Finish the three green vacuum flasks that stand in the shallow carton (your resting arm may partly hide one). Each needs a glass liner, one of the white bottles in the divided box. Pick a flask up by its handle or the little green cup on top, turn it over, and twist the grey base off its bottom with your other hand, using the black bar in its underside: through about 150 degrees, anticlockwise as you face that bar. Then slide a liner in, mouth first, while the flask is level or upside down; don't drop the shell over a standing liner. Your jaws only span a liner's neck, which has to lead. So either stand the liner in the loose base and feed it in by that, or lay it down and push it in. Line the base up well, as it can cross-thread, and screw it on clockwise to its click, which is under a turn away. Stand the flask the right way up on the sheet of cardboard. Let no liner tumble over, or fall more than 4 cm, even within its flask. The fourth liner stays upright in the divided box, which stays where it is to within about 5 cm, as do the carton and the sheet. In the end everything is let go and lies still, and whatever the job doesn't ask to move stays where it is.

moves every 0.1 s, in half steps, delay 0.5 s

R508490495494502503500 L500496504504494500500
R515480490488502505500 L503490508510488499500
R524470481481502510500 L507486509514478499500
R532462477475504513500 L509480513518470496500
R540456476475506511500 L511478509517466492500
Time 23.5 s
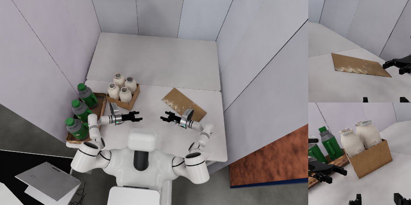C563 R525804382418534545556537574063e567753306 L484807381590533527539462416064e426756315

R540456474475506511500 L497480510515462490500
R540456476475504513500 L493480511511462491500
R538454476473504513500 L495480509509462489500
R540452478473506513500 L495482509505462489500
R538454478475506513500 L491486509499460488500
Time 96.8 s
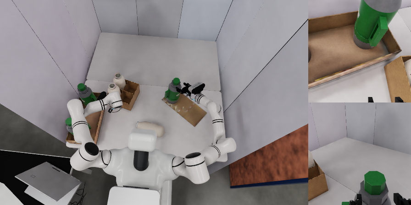C563 R554769423453547574585501553062e594732308 L430800394470590530545485588046e409713347

L475488515504498520500e532516501
L481490512502498518500
L485490512501498514500
L489492509501498512500
L489494507501498510500
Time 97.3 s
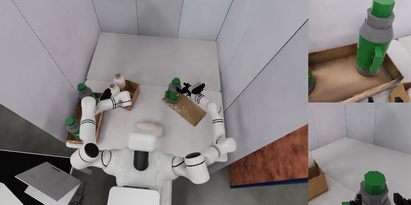C563 R554769423453547574585501553062e594732308 L420796401445577532544494590046e422714351

L491492507503500510500
L491492509503500510500
L491492509501498510500
L493494507501498508500
L498496504
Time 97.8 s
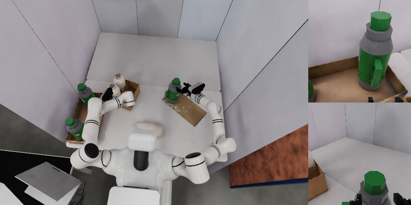C563 R554769423453547574585501553062e594732308 L415794403434569532542498591046e429717351

L500498504
L500498504
L502498504
L502496502
L500496502
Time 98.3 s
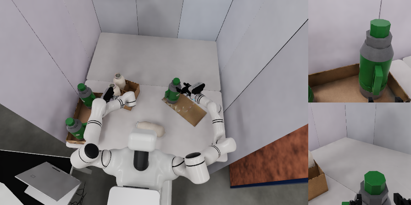C563 R554769423453547574585501553062e594732308 L412793405429563532541500591046e433718351

hold
hold
hold
hold
hold
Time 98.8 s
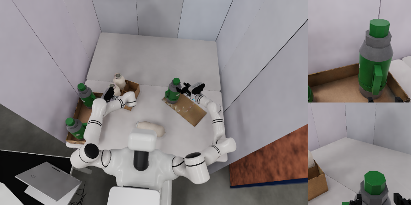C563 R554769423453547574585501553062e594732308 L413793405429563532541500591046e433718351

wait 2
L488510505500502500500
L479520510
L461536514500504500500
L450546519
L465532510
L473526507498502498500
L473534513
L461534512
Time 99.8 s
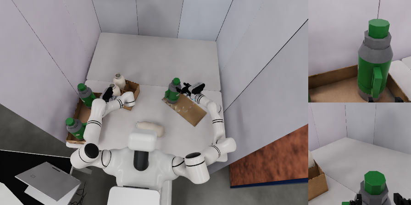C563 R554769423453547574585501553062e594732308 L410795407430563534543500590046e432719350

L467534511
L479530508
L482524506
L492516501500500500460
L500508498500500500460
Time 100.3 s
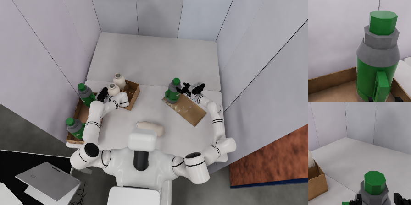C563 R554769423453547574585501553062e594732308 L400803411430563535544500590046e429723349

L504506498500500500468
L502504498500500500485
L502504498500500498485
L502504498500500498485
L500504498
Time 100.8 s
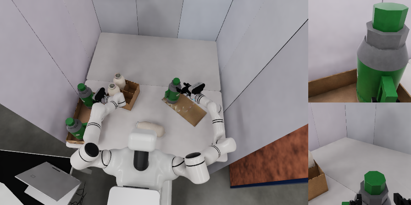C563 R554769423453547574585501553062e594732308 L395807413430563534544500590024e430726348

L500504498
R495502488496500504500 L500488498
R490506479493500507500 L502472498
R487510469489498511500 L500444500
R482512464487498513500 L494422501500500500490
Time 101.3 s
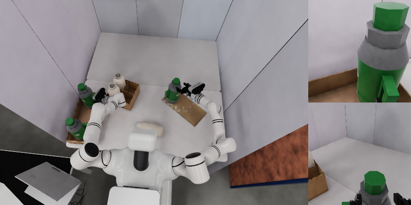C563 R554769423453547574585501553062e594732308 L395807413430563535544500590016e430726347

R484510465487500513500 L494422505e454462507
R482512464485498514500 L502426496497498490490e446458501
R480516460483498516500 L510430483494498479490
R485512469489498513500 L503442488496498482490
R483514468487498513469 L506444483496498480490
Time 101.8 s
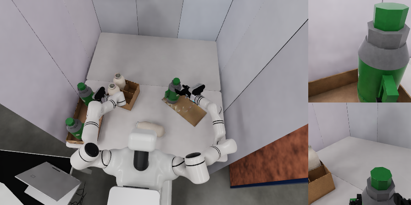C563 R551770418449548571584509554062e595733306 L397802412432565534545500589016e425721349

R476516460484498518469 L523442474491498473490
R483514470489498513479 L511452485494498482490
R479516468487498513495 L512456483496498480490
R472518461482498518500 L535454472491500469490
R469522453480498520500 L537452470490498465490
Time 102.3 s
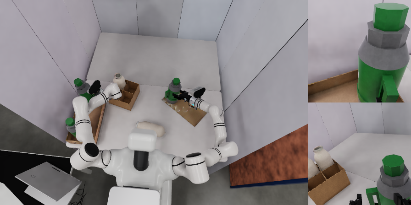C563 R547772410442550565581526553057e596734302 L401787409442575531544497590016e413710349

R469524453480498522500 L535460468491498467490
R467526453480498522500 L543472468488498465490
R467524453480498522500 L547480467488498465490e474502484
R469522453480498522500 L549490467490498465490e476514484
R469522453478498522500 L549500465488498465490
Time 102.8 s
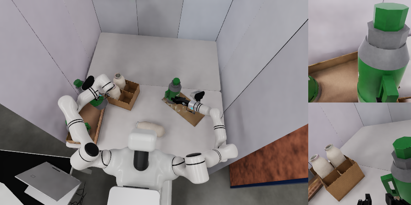C563 R542775402435549558576541550031e596735300 L409777403461589525544494590016e404701347

R469522453478498520500 L551508465488500465490
R469520451480498520500 L553510469488500463490
R469518451480498522500e478526484 L551516469488500463490
R471520451480498522500e476526484 L553520469488498463490
R469520451480498522500 L553524469488498463490
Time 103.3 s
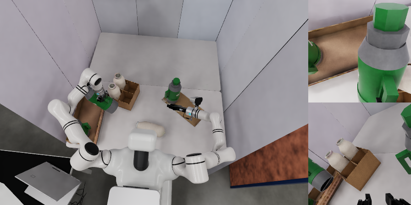C563 R534781390425545548565563542031e594739297 L423771396493599516540488591016e397699343

R469518451480498522500 L553526469488500463490
R469518451480498522500 L551528469486500463490
R469518451480498522500 L551530469486498461490
R469518451480498522500 L553532471486498461490
R472516457480498520500 L549530471488500465490
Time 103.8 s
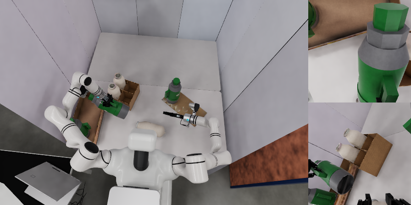C563 R526786377415537538550582529031e590745293 L439774387529596504535485593016e392707337

R481510472487500513500 L534518480492500477490
R486506483493500509500 L529514485494498481490
R491506487495500507500 L529512485494500481490
R491504489494498505500 L526514483492500483490
R491502491496500504500 L523510486494500484490
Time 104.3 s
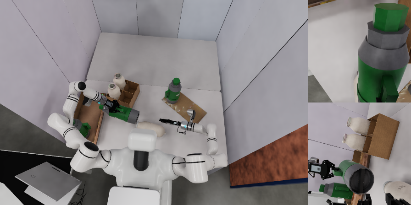C563 R519790364409527531533593515031e586748290 L451782379559581495530484594016e391719333

R493502493496500504500 L519506488497500488490
R495502494 L515504490497500490490
L515502492497502490490e514518499
R496500498 L513502493497502490490
L515504488497502492490
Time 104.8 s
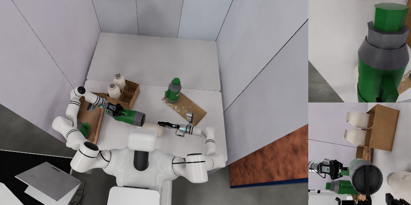C563 R516792360407523529527596509031e584750290 L458787376571570491527485595016e394726331

L515502492497500492490
L512500495499500494490
L506498497
L504494500
L502494500
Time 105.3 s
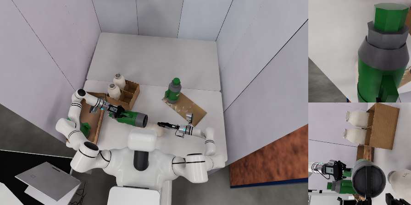C563 R516792360407522528525596508031e584750289 L461789374576564490526485596016e396730331

L502494500
L502496500
L502496500
hold
hold
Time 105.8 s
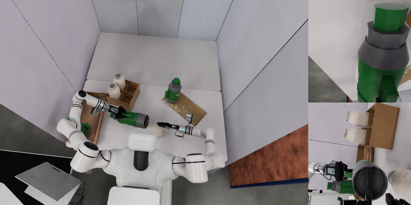C563 R515792360407522528525596508031e583750289 L462789373578562489525486596016e397731330

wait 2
R484502506
R467506509502500498500
R445508516
R434510519502500498500
R447506513
R455504513
R459508514502500498500
R463506510
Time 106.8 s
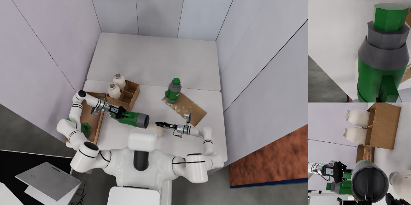C563 R511793361407523529526596508031e582751290 L463789373578561489525485596016e397731330

R471506509
R475506509
R477506508
R484504506
R488504505
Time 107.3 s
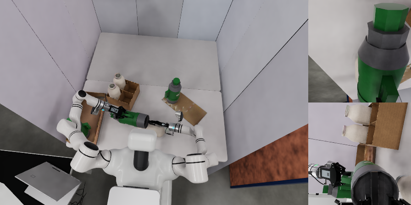C563 R499795364407523529527596509031e576754292 L463789373578561489525485596016e397731330

R488506505
R488504503
R492504503e509496505
R498502502500500498468e511494505
R502498502500500498468
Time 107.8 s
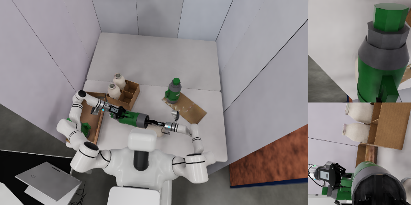C563 R493796366407523529527596509031e573755294 L463789373578561489525485596016e397731330

R504500502500500498481
R504502502500500500488
R502502502500500500488
R502500502500500500488
hold
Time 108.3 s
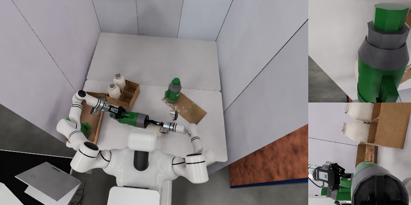C563 R491797366407524528527596509016e573755295 L462789373578561489525485596016e397731330

hold
R502500502541490488490
R502500502580480476490 L498502500
R500502498588478473490 L496502500
R500500498586478473490 L496502498
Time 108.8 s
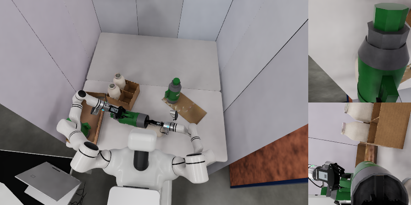C563 R491797366407524528527596509013e573754295 L463789373578561489525485596016e397731330

R500500498586478473490
R500498498588478473490
R500498498588478475490 L496500500
R500498498588476475490 L496500500
R498498498586476475490
R498498500588478473490 L496502502
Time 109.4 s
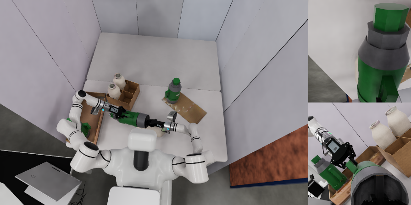C563 R492797367407525528537555574013e572755295 L463789373578561489525485596016e397731330

R498498498588478473490
R500498498588476475490
R500498498588476475490
R498498498588476473490 L498500502
R498500496588478473490 L498500500
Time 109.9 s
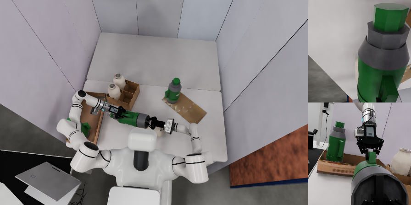C563 R492797367407524528520470593013e570756294 L462789373578561489525485596016e397731330

R498498496588478473490 L498500500
R498500496547486487490e508498499
R500500496508496499490e510496503
hold
hold
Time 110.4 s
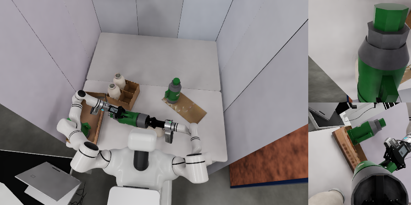C563 R493797367407524529487408537013e569756294 L462789373578561489525485596016e397731331

hold
hold
R510496497 L496500502
R521494494 L494502503
R545490485500500498490 L486504505
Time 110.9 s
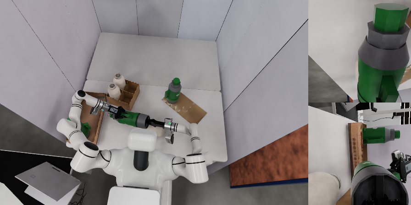C563 R493797366407524529477403508013e570756294 L462789373578561489525485596016e397731331

R563486484 L481506506500502502490
R573488483497502494490 L474510505501502506490
R573490483497502492490 L472516505501500510490
R571490483499502490490 L472520503501500510490
R570494481497502490490 L480528502503500510490
R572494479497500490490 L488538501501502512490
R574494480497500490490 L494542499501502512490
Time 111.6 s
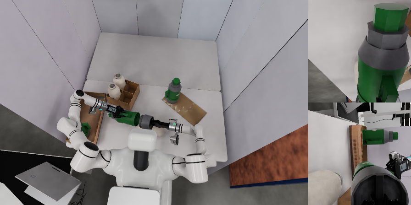C563 R502794363407525528476403508013e575754291 L458790375578562490525484596016e397730332

R545496489499500494490 L500526496501502506490
R545500487497500492490 L506522495500500504490
R558500482497500490490 L503534494501500508490
R574500480497502488490 L505538491501502508490
R572510481495502486490 L505532491
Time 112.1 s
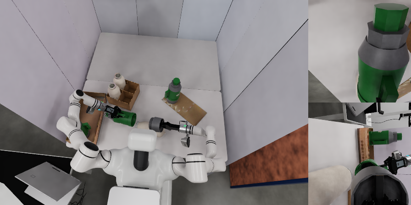C563 R519792358410533527468406511013e585750286 L453797376572569491526485595016e397729332

R572518481494502484490 L507526491500500504490
R565518483497500486490 L505522493
R557532484494500484490 L507522493500502504490
R551544485494502482490 L505528491
R529530493497500490490 L505518493498502504490
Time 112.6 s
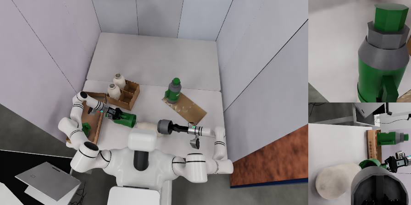C563 R533793354413542526461409513013e592745283 L454804376568573492527484595016e399731331

R514534497497500492490 L503512494
R506540499497500490490 L504508496e508510495
R504540500497500492490 L506508495e508512495
R502532500497500494490 L505508491
R500520502 L503506492
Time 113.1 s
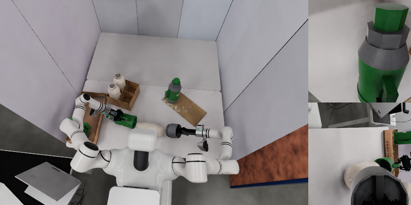C563 R548800350419554525449416517013e596741282 L455809376566575493528484595016e400733331

R496516502500500498490 L501504494
R494516503 L501504494
R494516503500500498490 L501504494
R496514502 L501504494
R496514502500500498490 L499504494
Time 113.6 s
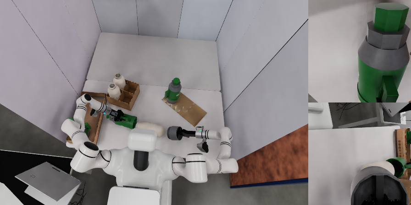C563 R550808349423559523444420519013e596741284 L455811376565576493528485595016e401735331

R496514502498500496490 L499504494
R494512503 L499504494
R494506503 L499504494
R496504502 L499504494
L499504494
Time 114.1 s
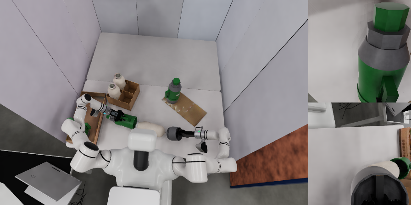C563 R550812349424561523442421520013e595742284 L455811376565575493528485595016e401735331

L499504494
L499504494
L499504494
L499504494
L499504494
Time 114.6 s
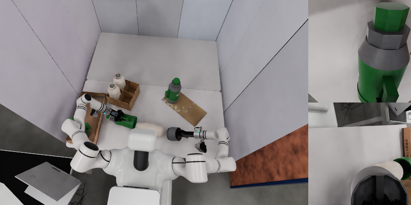C563 R549814349425563522441422521013e594743285 L455811376565575493528485595016e401735331

L499504494
R498500502 L501500494
R496500504 L503498494
R493500507 L513496491
R489500507 L523496490
R483498508 L535498488
R479498508 L543500488
R479498506 L537502488
R481500506 L527506491
R479500506 L512508495
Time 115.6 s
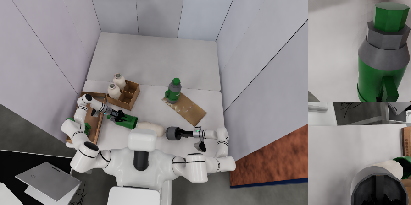C563 R548815350425563522441422521013e594743286 L457810375565576492528486595016e401735330

R477500506 L506506497
R469498509 L500504500
R465498510 L500504500
R455498513 L502502500
R449500513 L502502500502500502490
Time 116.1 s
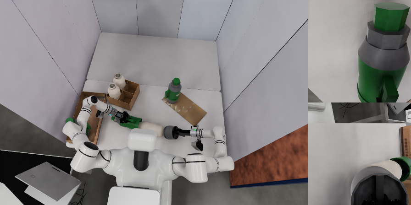C563 R543815352425563522441422521013e592744286 L465810372565576492528485595016e402738328

R439496516 L504500498502500504490
R435496517 L504500498502500504490
R434494521 L504500498503500506490
R436496519
R438492520 L500500498502500504490
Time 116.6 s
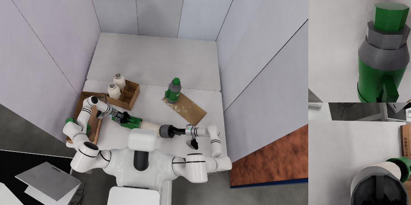C563 R535815355426563522441422521013e590746286 L466811372565576492529485595016e402738328

R440488518 L500500498
R447482515
R453478513e479510510
R455474515e479510510
R445466516
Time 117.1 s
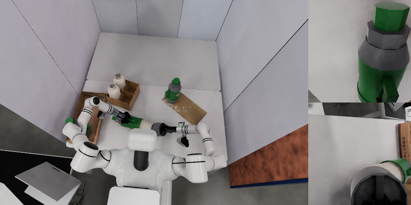C563 R520815359426563522440423521013e585750289 L467810372563578494529485595016e402739327

R447464513503498506490
R463478508 L502502496
R488492503502498504490 L500494498
R496492498505498508490 L498486498498500496490
R504490496505502514490 L492472499497502492490
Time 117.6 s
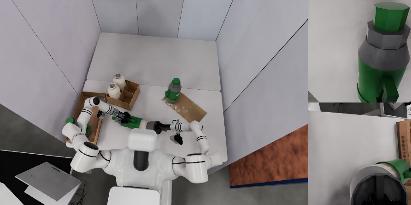C563 R511813362427565522439424522013e581752292 L467810372562578495528484595016e401739326

R510488495506502516490 L492458505497500488490
R508480495504502518490 L493452507497500486490
R504472498502502518490 L493452507497500486490
R498466500502502518490 L493454507497500486490
R494464501504502518490 L493454507497500486490
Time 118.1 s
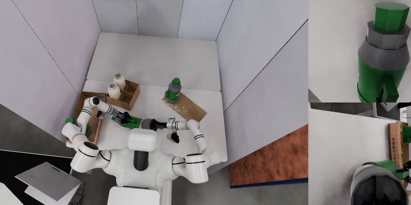C563 R504808363423560523443420517013e579752293 L466809371563578493529485595016e401738327

R486464503504502518490 L493452507497500486490
R480466504504500518490 L495452507496500484490
R477468506506500519490 L497456506499500486490
R473470509506500519490 L496462504499500490490
R471486509504500520490 L498470504499500492490
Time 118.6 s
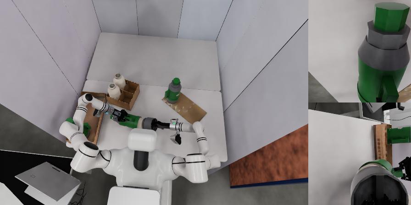C563 R505802363415547526455412514013e578753290 L463800372571570491527486595016e399735328

R471500509504500520490 L500478504
R476500504501500514490 L506482501
R476492504501500508490 L508484499e508504503
R475488507501500506490 L510486499e508506503
R475490507e503496508 L512490497
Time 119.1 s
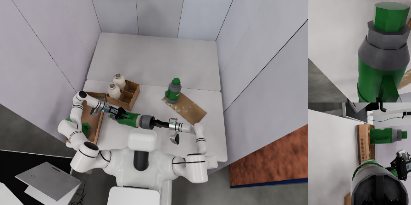C563 R501796364410534528468406510013e576755290 L461792373577563489525486596016e398733330

R476490504e505496510 L512490497
R486484505503500506490 L512488499
R484486506503500506490 L512488499
R481486506 L512488499
R477484506 L512490499
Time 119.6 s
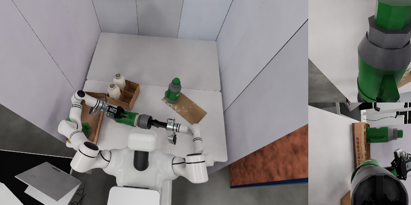C563 R496798365408527529475404509013e571756293 L460791374577563490525486596016e398733330

R482484504 L510490497
R486482501e505496506 L510490497
R488480501501498506490e507496505 L512490497
R490478501501498506490 L512490497
R490480501503498506490 L510490497
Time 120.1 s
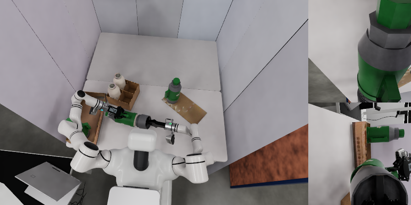C563 R494799366408527529475404509013e571756294 L460791374577563490524486596016e398733330

R490480501503498506490 L510492497
R490480501501498506490 L510492497
R490480499501500506490 L510492497
R490478499501500506490 L510492497
R490480499501498506490 L510492497
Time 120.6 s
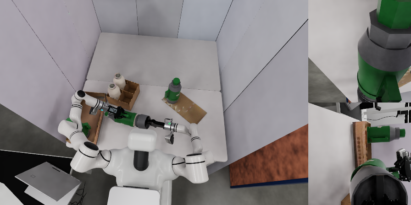C563 R493800367408527529474404509013e572755295 L460790374577563490525486596016e398733330

R490480501503498506490 L510492497
R490480501503498506490 L510492497
R490480499501498506490 L510492497
R490480499501498506490 L510492497
R500476496501498506490 L510490497
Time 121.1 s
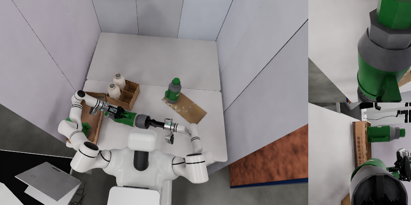C563 R493800367408527529474404509013e572755295 L460790374577563490525485596016e398733330

R509474493503498506490 L510490497
R517466486502500504490 L509486493499504494490
R522462480500502500490 L507484489499504492490
R525464473 L505482485499504492490
R527472473502502498490 L503484486499502494490
R520482480 L499488488500502496490
